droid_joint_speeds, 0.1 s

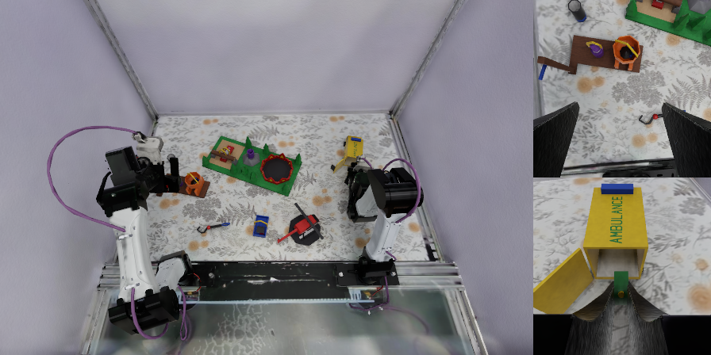R joints 3 114 22 82 15 2, 410 -327 54, 97 -21 -16, -21 -98 0, 14. L joints 17 55 66 -54 17 14, 245 341 263, 76 -6 -65, -8 -100 0, 88. Camera -170 14 965, 51 2 -86, 0 -100 -2

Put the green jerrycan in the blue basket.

[0.26, -0.94, -0.06, -1.16, 0.24, 0.10, 1.00, 0.00, 0.00, 0.00, 0.00, 0.00, 0.00, 0.00]
